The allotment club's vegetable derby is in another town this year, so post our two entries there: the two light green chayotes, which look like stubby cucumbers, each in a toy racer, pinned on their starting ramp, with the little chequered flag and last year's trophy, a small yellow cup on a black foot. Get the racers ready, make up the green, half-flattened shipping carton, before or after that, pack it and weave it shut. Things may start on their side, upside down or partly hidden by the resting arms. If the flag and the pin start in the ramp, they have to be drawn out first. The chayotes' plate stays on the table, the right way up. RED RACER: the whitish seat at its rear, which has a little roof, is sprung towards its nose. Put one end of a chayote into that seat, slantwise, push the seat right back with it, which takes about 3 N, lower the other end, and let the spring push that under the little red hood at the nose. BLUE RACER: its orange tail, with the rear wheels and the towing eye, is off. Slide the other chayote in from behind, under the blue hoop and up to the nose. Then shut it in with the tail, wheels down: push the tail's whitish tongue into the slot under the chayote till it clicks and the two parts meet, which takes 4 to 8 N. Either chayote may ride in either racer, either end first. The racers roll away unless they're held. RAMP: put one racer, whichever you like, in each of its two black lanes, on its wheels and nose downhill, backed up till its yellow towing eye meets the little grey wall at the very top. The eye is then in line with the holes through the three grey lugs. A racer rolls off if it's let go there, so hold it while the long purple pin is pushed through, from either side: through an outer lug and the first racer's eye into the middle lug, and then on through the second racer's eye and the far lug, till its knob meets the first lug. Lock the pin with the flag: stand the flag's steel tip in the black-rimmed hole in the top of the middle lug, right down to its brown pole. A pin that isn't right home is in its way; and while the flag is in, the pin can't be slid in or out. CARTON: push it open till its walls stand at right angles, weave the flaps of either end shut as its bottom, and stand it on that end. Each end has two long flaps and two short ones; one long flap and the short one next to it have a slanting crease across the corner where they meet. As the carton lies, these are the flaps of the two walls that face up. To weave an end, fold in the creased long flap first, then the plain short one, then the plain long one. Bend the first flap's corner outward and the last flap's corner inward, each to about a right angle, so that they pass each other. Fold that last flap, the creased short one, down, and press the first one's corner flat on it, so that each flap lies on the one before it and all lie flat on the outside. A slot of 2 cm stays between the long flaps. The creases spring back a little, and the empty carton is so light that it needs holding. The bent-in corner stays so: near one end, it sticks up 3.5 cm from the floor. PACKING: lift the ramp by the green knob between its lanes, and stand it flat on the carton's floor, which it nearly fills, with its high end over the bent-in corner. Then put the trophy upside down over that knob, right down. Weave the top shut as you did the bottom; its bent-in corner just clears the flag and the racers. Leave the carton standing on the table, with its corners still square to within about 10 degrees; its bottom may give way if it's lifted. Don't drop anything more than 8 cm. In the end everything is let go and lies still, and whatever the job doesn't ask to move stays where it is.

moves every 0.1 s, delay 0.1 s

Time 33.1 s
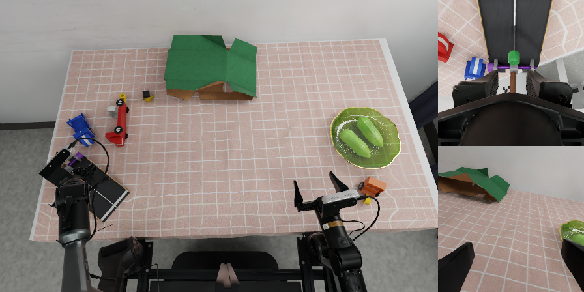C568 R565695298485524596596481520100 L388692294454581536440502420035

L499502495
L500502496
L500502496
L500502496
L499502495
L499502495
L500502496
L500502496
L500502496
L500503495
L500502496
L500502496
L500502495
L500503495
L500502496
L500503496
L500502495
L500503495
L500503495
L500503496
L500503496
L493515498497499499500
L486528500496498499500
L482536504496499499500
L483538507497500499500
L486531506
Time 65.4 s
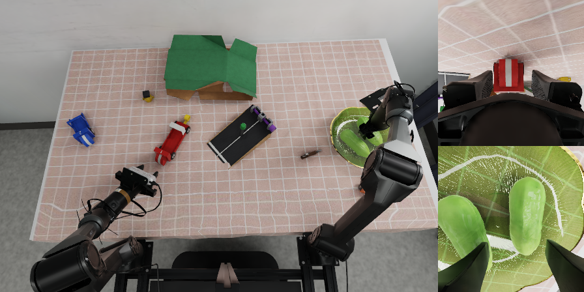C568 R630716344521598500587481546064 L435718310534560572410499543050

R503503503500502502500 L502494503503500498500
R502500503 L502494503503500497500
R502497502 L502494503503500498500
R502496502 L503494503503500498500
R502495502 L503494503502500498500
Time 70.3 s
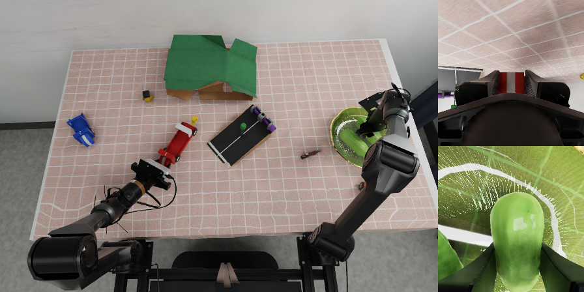C568 R634728348519598499589483543040 L449718314541559569414500551032

R500486500 L529489486503511497490
R500475499 L534491484503513497490
R500466500 L539491482503515497490
R491464503503496500490 L541490484503516497490
R482467506504492501490 L543491486503516496490
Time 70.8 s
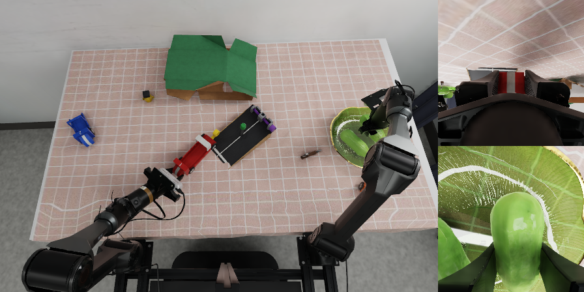C568 R635722348520598500589482543040 L461717306553560560426499567032

R476471509505490501490 L541490488503515496490
R467478508504486503490 L543489492503515496490
R459484505503484505490 L546488496503515496490
R457489501501484506490 L545488498503514496490
R456493498501484506490 L546489500503514496490
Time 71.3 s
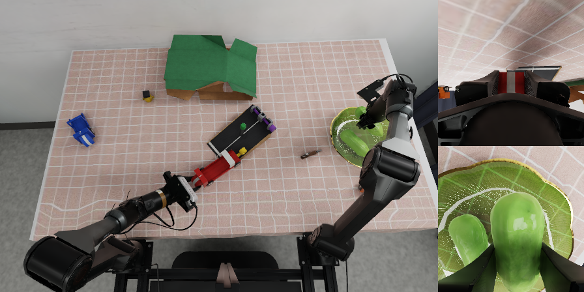C568 R625712351515599508582483554040 L477717298565561545444499583032

R456494496500483506490 L548489501502514495490
R456494496500483506490 L549489502502515495490
R457494494500483506490 L550489503502514495490
R458495493500484506490 L552490502502515495490
R458495492501484506490 L553490502501515495490
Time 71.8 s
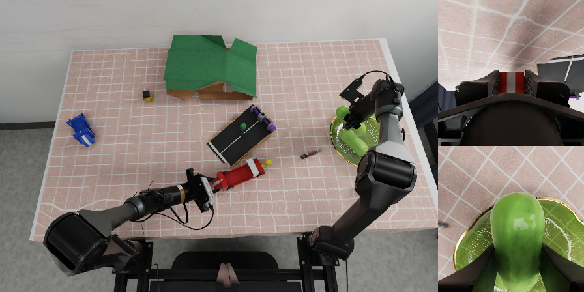C568 R608710351504599511570489571040 L494718296573561530462499592032

R469497493501488505490 L539490502501510495490
R467497491501487505490 L536496502501508495490
R462496489500486506490 L538503502501508495490
R461496488500485506490 L540504503501508495490
R458496487501484506490 L531504504502505494490
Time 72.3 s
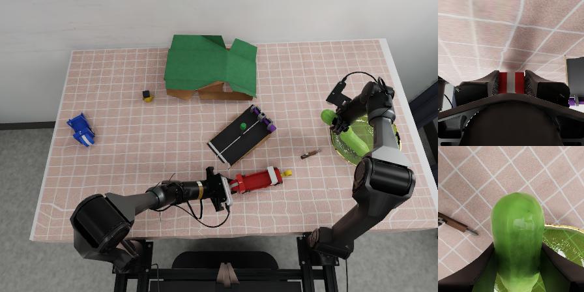C568 R594708348494599512557494582040 L508722296575563519476500597032

R457496484501483507490 L522504504501503493490
R460497484501484506490 L515503505502501493490
R459496483501483507490 L512498504502501493490
R458496481501483507490 L509496503502501495490
R461496481501484507490 L507495503501500496490
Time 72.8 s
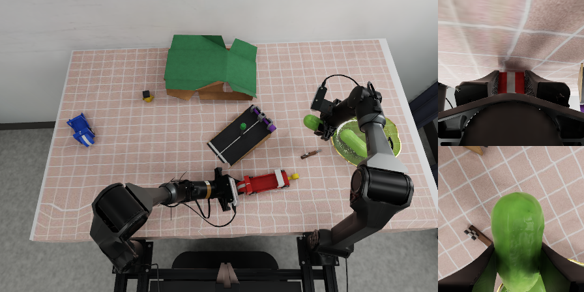C568 R578707343483598511538496592040 L513727296578561516479500598032

R461496478501484507490 L506494502501500496490
R460496476501483507490 L506494502501500496490
R463497477501484507490 L506494502501500497490
R463497475501483507490 L506494502501500497490
R462498472501483508490 L506494502500500496490
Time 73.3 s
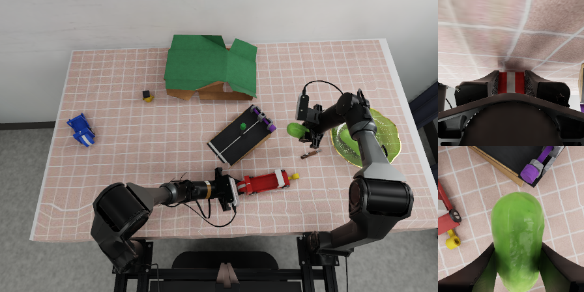C568 R563705336472596508518497598040 L514727296578561517479500598032

R465498472501484508490 L506494502501500497490
R466498471500484508490 L505494503501500497490
R468499471500485507490 L505494503501500497490
R471499472500486507490 L506494503501500496490
R477500477500489506490 L506494503501500497490
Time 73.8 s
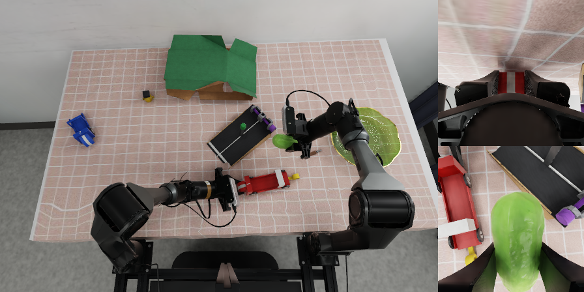C568 R550704327461592503497496600040 L514727296578561517479500598032

R482502480499491505490 L505494503501500497490
R486504482498493503490 L505494503501500497490
R489505482498494503490 L505494503501500497490
R490505484498495502490 L505494503501500497490
R491504486498495502490 L505494503501500497490
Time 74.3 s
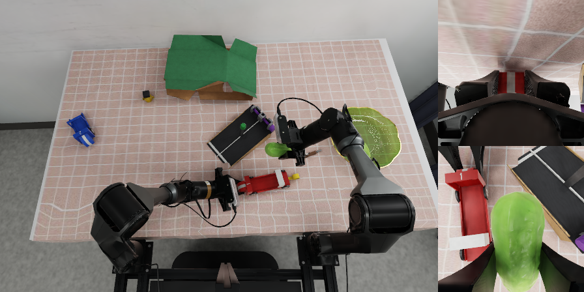C568 R544705321456590497488497599040 L514727296578561517479500598032

R492504488498496502490 L505494503501500497490
R492504488498496502490 L505494503501500497490
R492504487498496502490 L505494502501500497490
R493504488498496502490 L505494502500500497490
R495503491498497501490 L504495502500500497490
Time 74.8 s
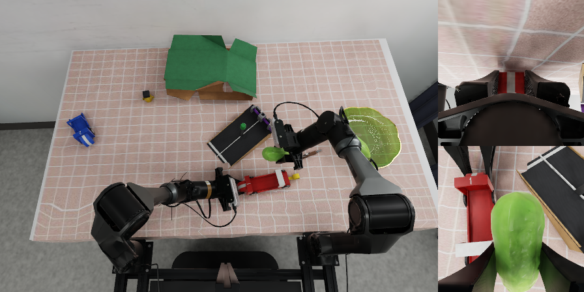C568 R541707318455589494484498599040 L514727296578560517480500598032

R497502493 L504495502500500497490
R497501494 L504494501500500497490
R498501494 L503494501
R498502494 L503494501
R498502494 L503494501
R498501494 L503494501
R498502494 L503494501
R498502494 L503495501
R498502494 L503495501
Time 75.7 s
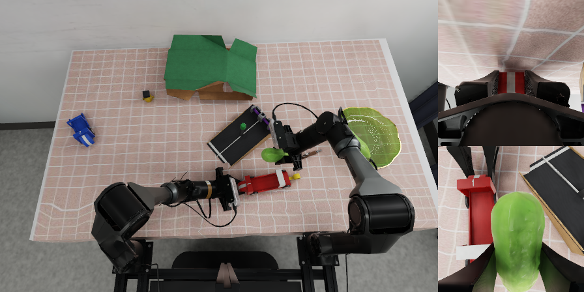C568 R541707318454589493483499599040 L514727296578560516480500598032

R498502494 L502497501
R498501494 L501497501
R498501495 L501497501
R499500497 L502497501
R499500497 L502497501
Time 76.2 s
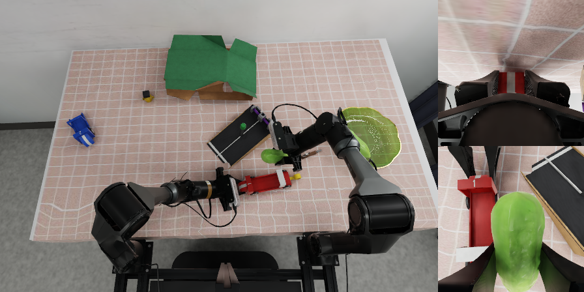C568 R541707317454589492482500598040 L515726296579559516480500598032

R499500497 L501498502
R499500498 L501497502
R499500498 L501497502
R499500498 L502498501
R499500498 L502498501
R499500498 L501497501
R499500498 L501497502
R499500498 L501498501
L502498501
L502497501
L501497501
L501498502
L501498502
R491499489 L501497501
R483499479501499498490 L502498501
R476498473 L502498501
R475499474502501497490 L501498501
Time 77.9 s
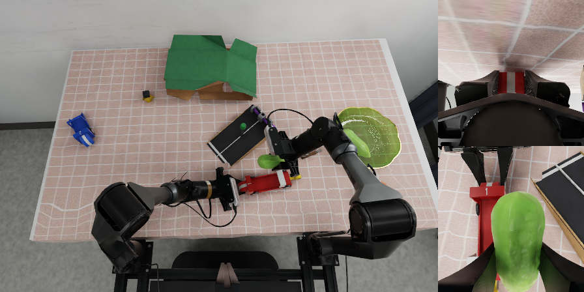C568 R536707311455589490478500598040 L515726296579559516480500598032

R476499474502502496490 L501498501
R476500474502502496490 L501498501
R485508479501502497490 L502497501
R493514487 L501497502
R503519498502502501490 L501497502
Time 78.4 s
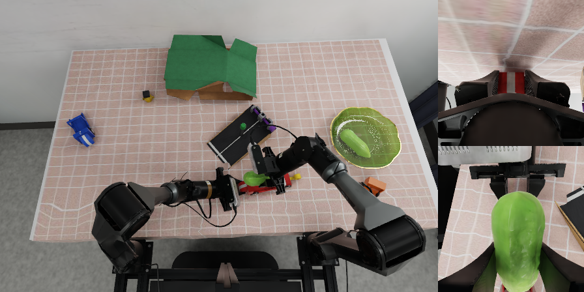C568 R526707298458590489476501597040 L515726296579559516480500598032

R507521505502502503490 L501497501
R511520509502502503490 L502497501
R514520511 L501497501
R518518512501502498490 L501497501
R521515512502501496490 L501497501
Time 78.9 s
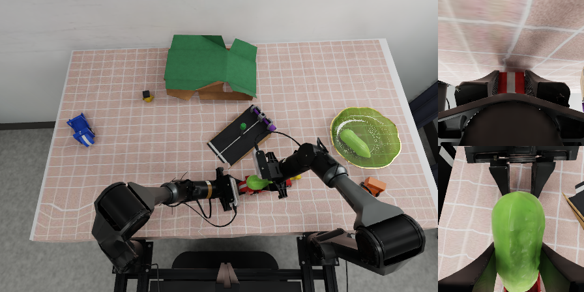C568 R530714298456589491478499597040 L515726296579559516480500598032

R524511511502501492490 L501497501
R527510511503501489490 L501497501
R529510511504501486490 L501498501
R530509512504502485490
R523506512504502489490
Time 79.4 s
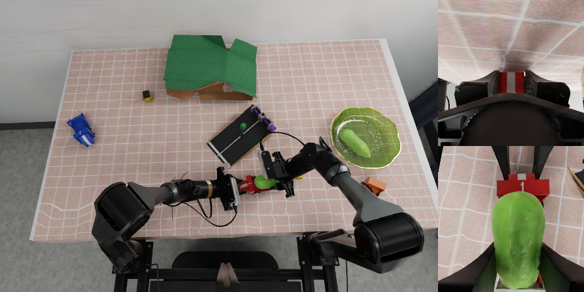C568 R537718299464593491477500597040 L516725296580558516481500598032

R515504511504502493490 L498501501
R510504510505502490490 L498501501
R507506509505502487490 L498501501
R507507509506502484490 L498501501
R506506510507502483490 L498501501
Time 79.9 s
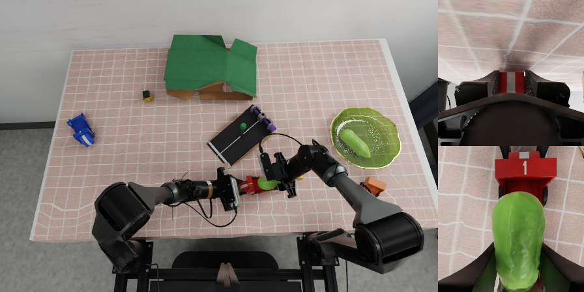C568 R540719299476597493477501597040 L516725296580558516481500598032

R506507511507502483490 L498501501
R505507511506503483490 L498501501
R505507510506502483490 L497502501
R505507510506502484490 L497502501
R505507511507502484490 L497502501
